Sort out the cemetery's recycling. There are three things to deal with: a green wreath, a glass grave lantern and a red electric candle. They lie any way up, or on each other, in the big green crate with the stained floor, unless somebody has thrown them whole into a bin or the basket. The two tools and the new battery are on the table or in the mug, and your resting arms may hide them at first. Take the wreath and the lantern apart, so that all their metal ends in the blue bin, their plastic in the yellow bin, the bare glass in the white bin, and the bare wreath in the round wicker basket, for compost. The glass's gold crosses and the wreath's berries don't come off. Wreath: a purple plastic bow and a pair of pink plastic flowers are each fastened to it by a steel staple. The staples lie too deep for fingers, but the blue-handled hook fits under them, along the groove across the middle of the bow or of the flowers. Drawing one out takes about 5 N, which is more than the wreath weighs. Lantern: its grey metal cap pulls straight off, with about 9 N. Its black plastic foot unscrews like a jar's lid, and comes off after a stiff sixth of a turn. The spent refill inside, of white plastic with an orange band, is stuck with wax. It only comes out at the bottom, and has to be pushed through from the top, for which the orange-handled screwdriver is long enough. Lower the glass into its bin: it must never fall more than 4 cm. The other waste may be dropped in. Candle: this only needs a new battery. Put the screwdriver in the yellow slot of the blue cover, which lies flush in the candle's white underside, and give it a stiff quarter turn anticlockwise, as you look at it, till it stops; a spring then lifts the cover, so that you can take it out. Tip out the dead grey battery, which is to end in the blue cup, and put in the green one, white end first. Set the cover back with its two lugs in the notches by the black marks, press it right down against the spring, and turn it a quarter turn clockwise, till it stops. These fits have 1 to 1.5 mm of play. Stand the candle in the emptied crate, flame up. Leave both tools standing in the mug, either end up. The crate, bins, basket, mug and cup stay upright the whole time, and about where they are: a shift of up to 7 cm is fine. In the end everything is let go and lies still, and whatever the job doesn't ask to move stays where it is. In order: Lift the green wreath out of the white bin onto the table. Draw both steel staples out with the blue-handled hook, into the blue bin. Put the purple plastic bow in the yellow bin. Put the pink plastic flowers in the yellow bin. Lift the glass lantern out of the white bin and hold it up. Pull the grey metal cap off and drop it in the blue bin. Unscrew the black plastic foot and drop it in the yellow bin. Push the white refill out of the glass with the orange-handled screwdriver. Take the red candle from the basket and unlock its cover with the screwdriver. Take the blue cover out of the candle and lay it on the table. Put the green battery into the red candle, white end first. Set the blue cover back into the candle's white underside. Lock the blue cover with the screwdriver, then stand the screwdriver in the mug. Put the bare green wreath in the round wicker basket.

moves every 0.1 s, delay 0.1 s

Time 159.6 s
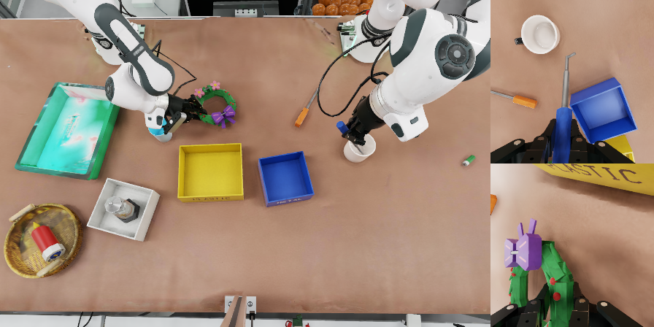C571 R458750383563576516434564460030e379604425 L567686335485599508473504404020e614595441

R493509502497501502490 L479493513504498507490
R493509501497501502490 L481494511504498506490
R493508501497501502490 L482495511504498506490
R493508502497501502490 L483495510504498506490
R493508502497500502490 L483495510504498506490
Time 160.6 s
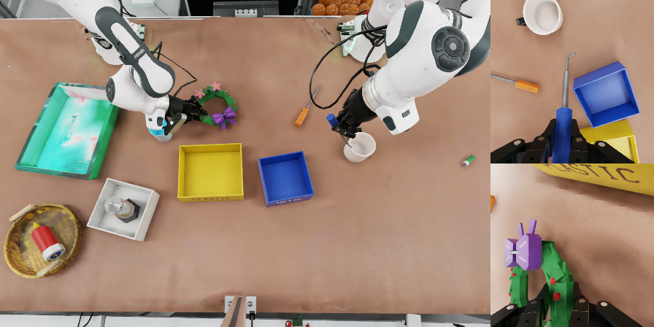C571 R458751383563576516434564461030e379605424 L560684339480597510474504404020e615594442

R492507503497500502490 L492498506503498504490
R492507503497500502490 L492498505503498504490
R492507503496500502490 L492498505503498504490
R492507502496500502490 L492498505503498504490
R493506503497501502490 L492498505503498504490
R493505504 L492498505503498504490
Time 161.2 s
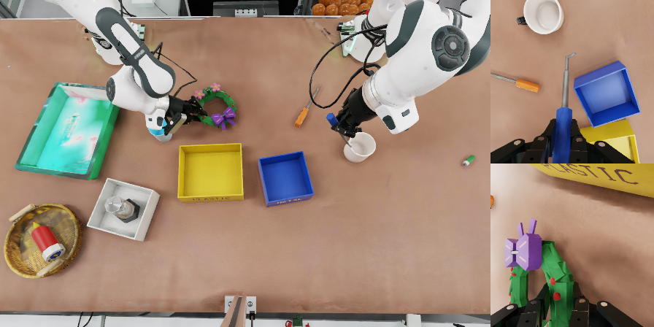C571 R458752383563576515434563460030e379605424 L559683339479597510474505404020e615594442

R494504504 L493498504502499503490
R494503504 L496499502
R493503504 L498499501
R493503504
R493503504
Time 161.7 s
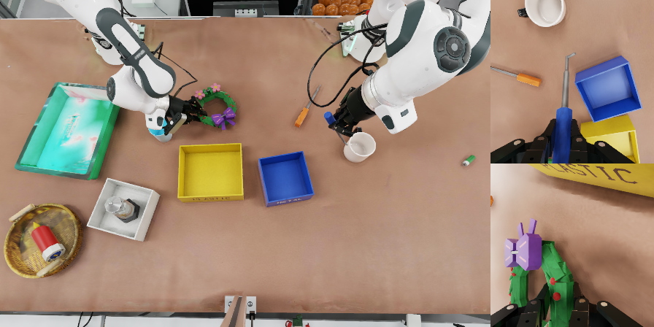C571 R458752383563576514433563460030e379605424 L558683340476596512475505403020e615594442

R493503504
R493503504
R493503505
R494502505
R496500504
R498499502
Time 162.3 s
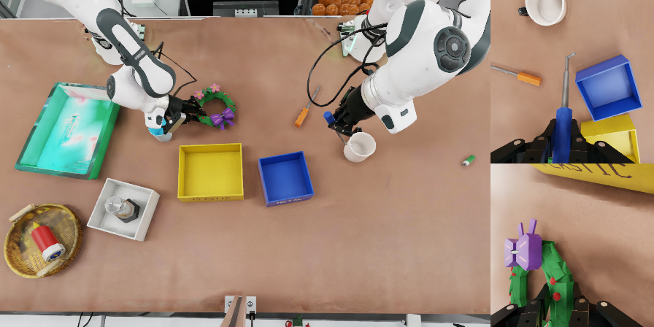C571 R456753383562577513432561459030e380605424 L557683340476596512475506403020e615594442

R498499501
R498499501
R498499501
R498499501
R498499501 L495501501501501501490e498500499
R498499501 L479502506501501504490e496501499
R498499501 L457504513501503509490e493501499
R498499501 L432506521502505514490e489502499
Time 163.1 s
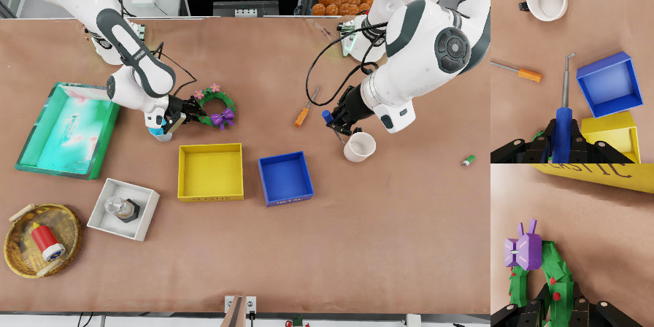C571 R456753383562577513432561459030e380605424 L554683342473595513475506403020e615594443

R498499501 L412509528502506518490e485503498
R498499501 L400512534502505520490e482504497
L395514539503504521490e479505496
L396515542504502522490e478505495
L403516543505500521490e477506494
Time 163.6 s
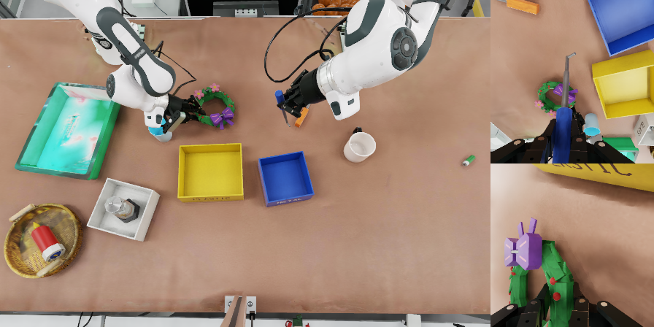C571 R456753384562578513432561459030e380605424 L519682358450584521469505405020e611595444

L413516543506498520490e479506494
L424516541507497517490e480506494
L437516537507496514490e483506495
L450516531506495511490e485505495
L463515522504495509490e488505495
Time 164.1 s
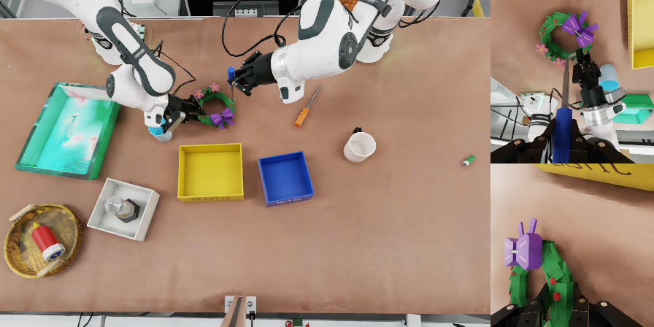C571 R456753384562578513432561459030e380605425 L486683378430566528470509405020e605596444

L477514511502497506490e491504494
L489512501501498503490e493504494
L496510493
L498509490
L498510490
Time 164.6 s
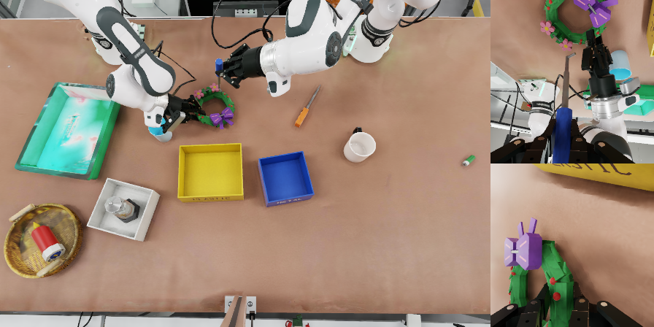C571 R456753384562578513432561459030e380605425 L478685385425560529473511404020e603596444

L498510491
L498510491
L498510491
L498510491
L498510491
L498509492
L497507495
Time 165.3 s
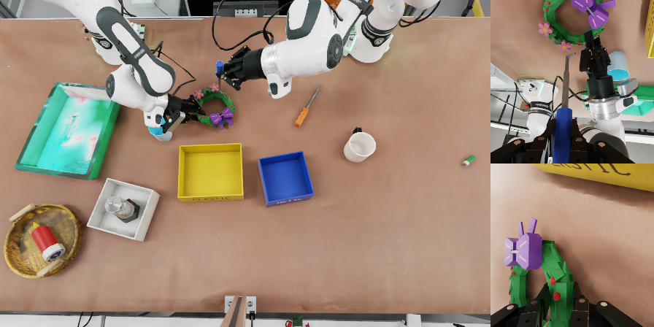C571 R456753384562578513432561459030e380605425 L479686384425560528473511404020e603596444

L496503497
L495499498
L496498498
L496498498
L496498497
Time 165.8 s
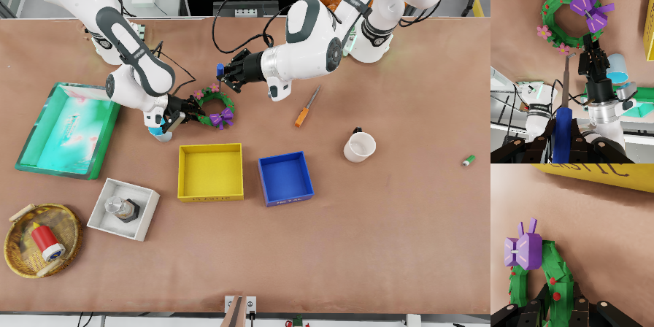C571 R455753384562578512432561459030e380605425 L479688383425560528473511404020e602597443

R502499501 L496498497
R502500501 L496498497
R502500501 L496498497
R502500501 L496498498
R502500501 L496498498
R501500502 L497498498
R501500502 L497499498
R501500502 L497499498
L497499498
L497499498
R501500502501499499516 L498499498
R501500501501499499516 L498500498
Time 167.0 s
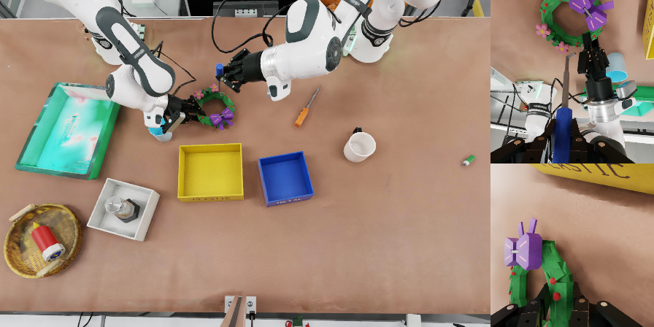C571 R456753384562577513432561459030e380605425 L478687383425560527473510404020e602597443

R500500501501500500516
R499501499500500500511
R498502500
R497502500
R497502500
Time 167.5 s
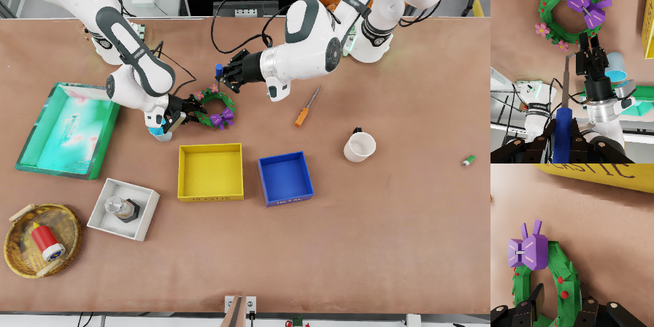C571 R457752384563577513433562459046e379604425 L478687383425560527473510404020e602597443

R497502500
R497502500
R497502500
R497502500
R490492498
R482483497
R476470496499498500500
R470460496499497500500
R471463499498497501500
R479459501496493500520
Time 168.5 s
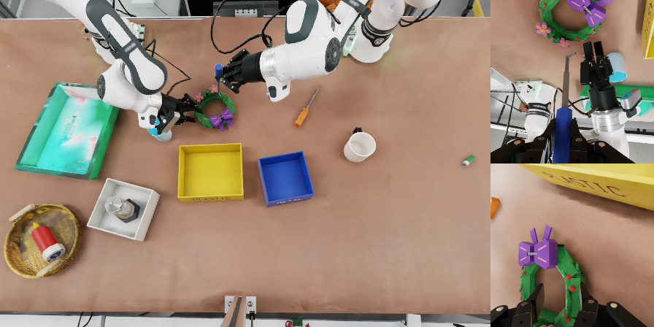C571 R453745380564576514435563457046e377601430 L478687383425560527473510404020e602597443

R487458502493489498520
R492465503494489498520
R496464500491486497507
R498463498489483496500
R501467496487479495500
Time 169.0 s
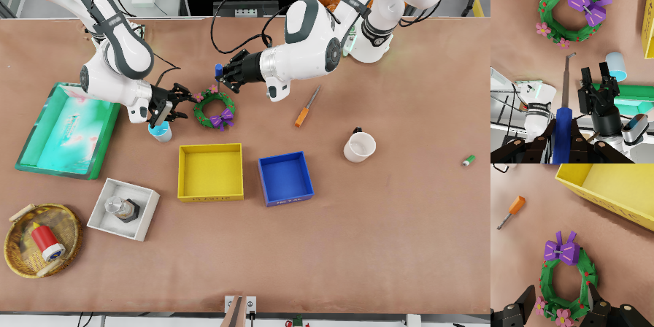C571 R451730380565574516444561445066e373596442 L478687383425560527473510404020e602597443

R503470492485477493500
R504479489485477492500
R504488488485477492500
R503495487485477492500
R504499486485476492500
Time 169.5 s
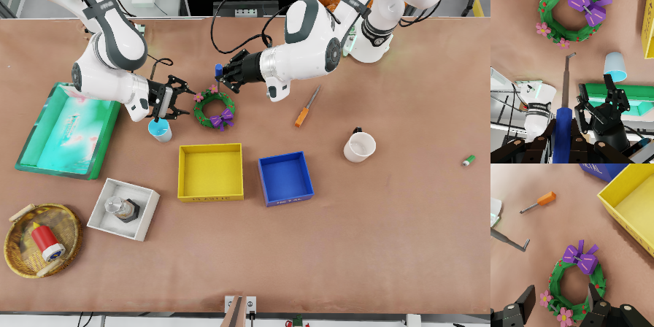C571 R453719378566572521467554422066e372595447 L478687383425560527473510404020e602597443

R505503485485476492500
R505506484485476491500
R505510483486476491500
R504512483486476491500
R504515483486477491500
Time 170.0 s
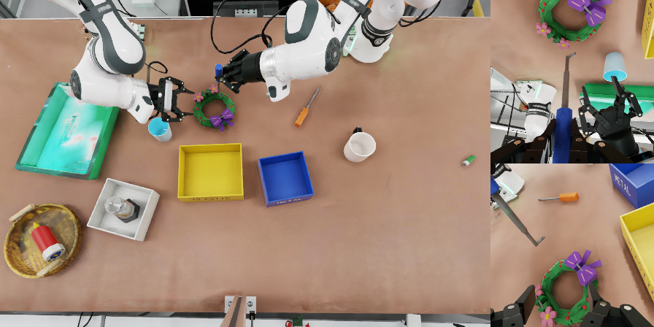C571 R455717376566570526496538408066e372596443 L478687383425560527473510404020e602597443

R504516483486477490500
R503521484486476490500
R503525484486476490500
R502529484487478491500 L496514504
R502532485488480491500 L492528507
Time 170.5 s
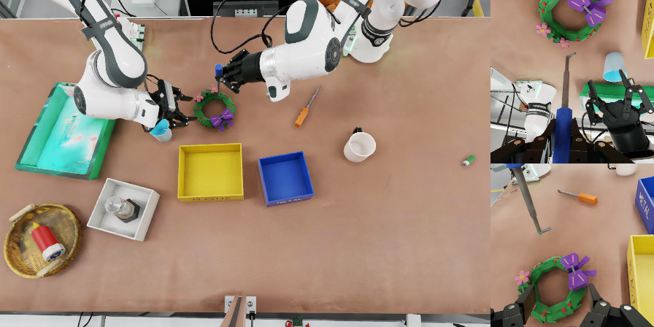C571 R455721373566568532526519405066e372598435 L478687383425560527473510404020e601597442

R501533486490483492500 L489539509
R502532488491485493500 L487546507
R503531489493488495500 L487545504
R504528490494490496500 L487538502
R504525490494492497500 L487529500
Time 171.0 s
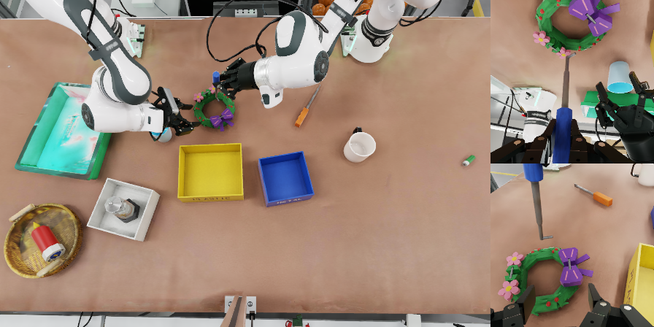C571 R455729371565567537544507411066e373603425 L474701385425560528473511404020e596600439

R503523491495493497500 L488521499
R505522493496495498500 L491512498
R507521495496497499500 L494505499
R509521496497498500500 L496501499
R511520497497498500500 L497499499
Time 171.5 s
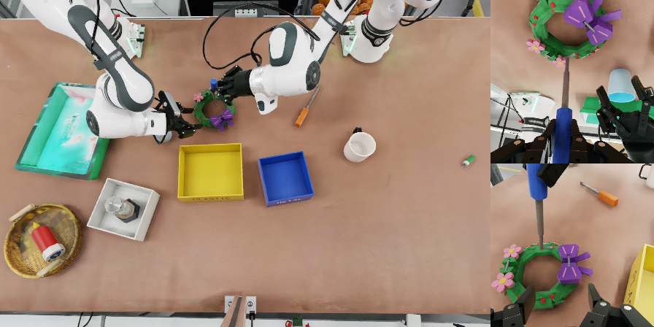C571 R456733371564566538549503413066e373605421 L472708385425560529473512405020e592603435

R512519498497498500500 L497499500
R512519498497498499500 L498499500
R512519498498498499500 L498500500
R511517497
R509515495
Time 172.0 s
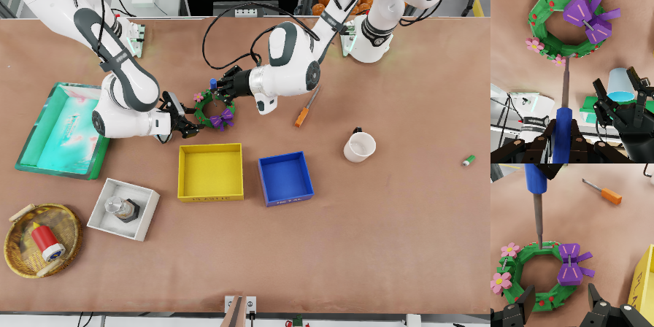C571 R458736373564567539550502414066e374606420 L471708385425560529473512404020e592604435

R508514494
R507512494
R506511495
R505509496
R504507496
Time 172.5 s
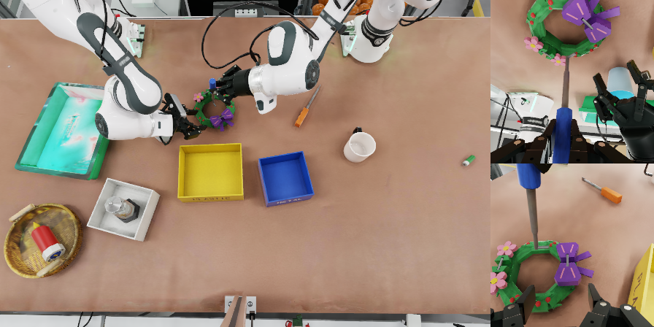C571 R459738372564566539551502414066e374608418 L471708385425560528473511404020e591604436

R504507497
R504506497 L502500499
R504507497
R504507497
R504507497
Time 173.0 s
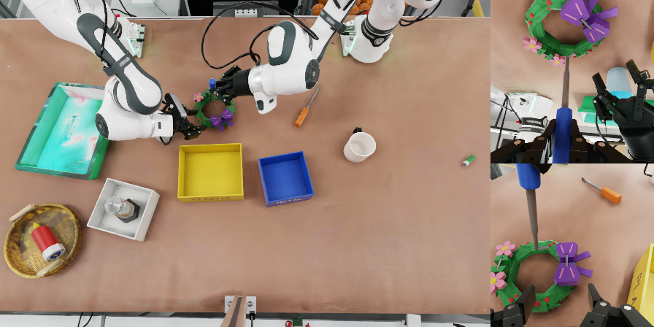C571 R459738372564566539551502414066e375608418 L471708385425560527473510404020e591604436

R504507498
R503507498
R503506498
R503505498
R502504498
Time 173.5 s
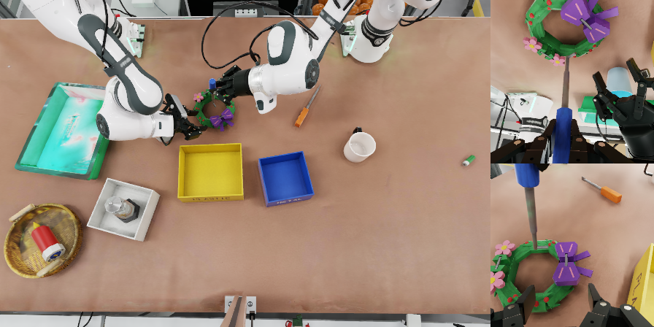C571 R459738372564567539551501414066e375608417 L471708385425560527473510404020e591604436

R502504498
R502504498
R502504498
R502504498
R502504499
R502503499
R501502499
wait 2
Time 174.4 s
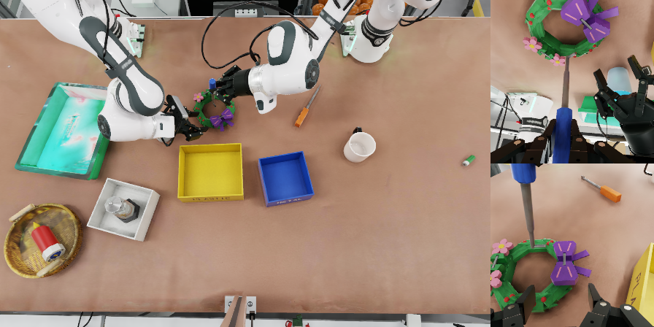C571 R460740371564567539551501414066e375609416 L471708385425560527473510404020e591604436

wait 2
R502502501 L501503501
R504503503 L502506501
R505504504 L502508501
R507505504 L501509500501499500490
R507506504 L501511499
R507506504 L500511499
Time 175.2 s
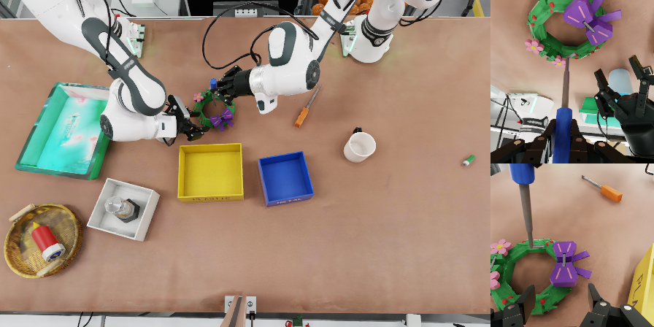C571 R461741372564567539552501414066e375609416 L471709386425560528474511404020e591604436

R508505504 L500512498501499500490
R509505504 L499513498
R509504503 L499512498
R509505503 L499513497
R509505503 L499513497500499500490
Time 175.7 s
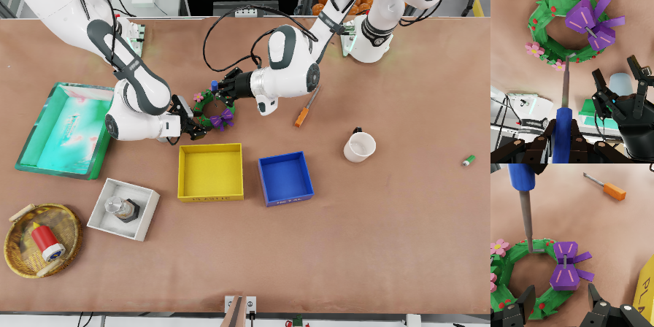C571 R463743374563567539552501415066e376610415 L472712386424559528475512404020e590604435

R509504503 L499512497
R510504503500501499500 L499512497
R510504503 L500512497
R510504502 L500512496
R510505503 L499512496
